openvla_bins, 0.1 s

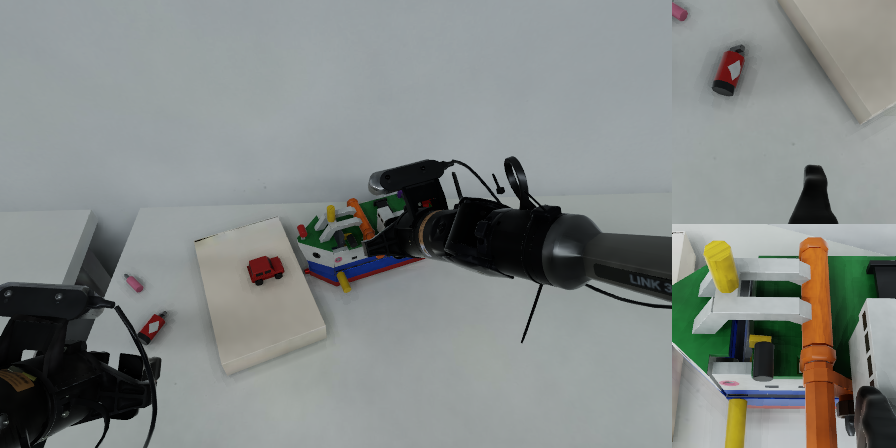R 90 11 605, -21 0 98, 94 -26 20, 18. L -219 148 431, 10 9 99, 99 7 -11, 52. Camera 585, -3 -68 -73

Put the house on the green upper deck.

128 128 129 128 128 128 0 128 128 128 128 128 128 134
